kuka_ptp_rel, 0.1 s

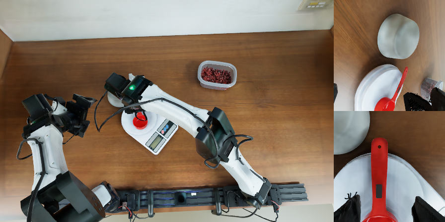R joints 54 136 126 -68 15 48, 340 141 100, 33 2 -94, 8 -100 1, 43. L joints 32 76 51 -40 36 -34, 302 318 142, 59 -34 -74, 64 -37 68, 94. Camera -15 51 864, 39 -1 -92, -4 -100 0

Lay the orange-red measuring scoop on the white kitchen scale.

R: PTP_REL {A1 -0.33, A2 -1.97, A3 -1.70, A4 -0.21, A5 -0.15, A6 -0.34}
R: GRIP(44.1)
L: GRIP(94.9)
